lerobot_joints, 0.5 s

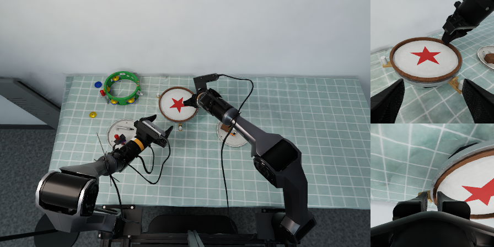R joints 37 128 -103 -20 42 36, 468 4 88, 50 13 -86, -24 97 0, 15. L joints -11 95 -22 33 -51 -16, 345 146 117, 76 -54 -37, -58 -81 0, 75. Camera 36 50 851, 39 1 -92, 2 -100 0
{"right_j1.pos": 36.9, "right_j2.pos": 128.0, "right_j3.pos": -103.0, "right_j4.pos": -19.8, "right_j5.pos": 42.0, "right_j6.pos": 35.7, "right_grip.pos": 15, "left_j1.pos": -11.3, "left_j2.pos": 94.9, "left_j3.pos": -21.9, "left_j4.pos": 33.1, "left_j5.pos": -50.6, "left_j6.pos": -15.8, "left_grip.pos": 76}

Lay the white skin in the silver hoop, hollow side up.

{"right_j1.pos": 36.6, "right_j2.pos": 128.0, "right_j3.pos": -102.9, "right_j4.pos": -19.7, "right_j5.pos": 42.0, "right_j6.pos": 35.7, "right_grip.pos": 16, "left_j1.pos": -11.3, "left_j2.pos": 94.9, "left_j3.pos": -21.9, "left_j4.pos": 33.1, "left_j5.pos": -50.6, "left_j6.pos": -15.8, "left_grip.pos": 75}
